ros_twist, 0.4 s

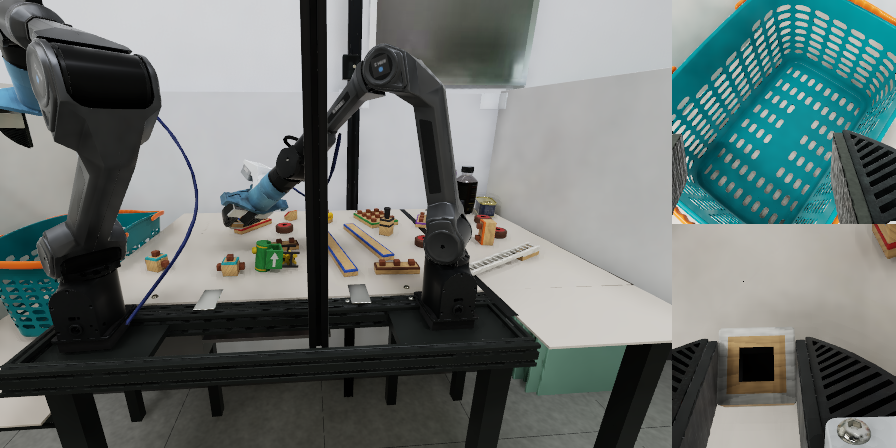R 287 121 79, 47 64 -61, 63 -73 -27, 31. L 194 426 280, 62 41 -67, 56 -83 1, 59. Camera -494 -54 318, 95 -8 -31, -9 -100 0

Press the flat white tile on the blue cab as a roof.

right_twist: {linear: {x: -0.039, y: -0.091, z: 0.072}, angular: {x: 0.55, y: 0.22, z: -0.33}}
right_gripper: {position: 0.000}
left_twist: {linear: {x: 0.000, y: 0.000, z: 0.000}, angular: {x: 0.00, y: 0.00, z: 0.00}}
left_gripper: {position: 0.060}
